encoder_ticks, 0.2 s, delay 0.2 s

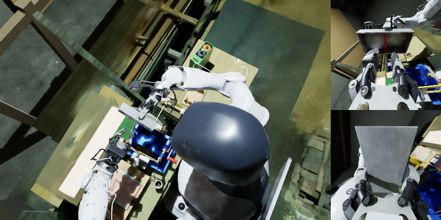R joints -61 -45 66 -110 36 0 52, 387 -44 405, 16 99 1, 38 -5 -92, 93. L joints 154 46 -129 -99 36 -12 58, 389 29 400, 1 -100 5, -93 -3 -37, 29. Camera 150 125 1337, 15 -27 -95, -87 -50 0
1355,1540,2799,793,2459,2044,2635,93,3804,2573,575,916,2458,1909,2709,29

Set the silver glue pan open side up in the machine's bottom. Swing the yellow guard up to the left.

1355,1540,2799,793,2459,2044,2635,53,3818,2644,534,912,2401,1939,2653,30
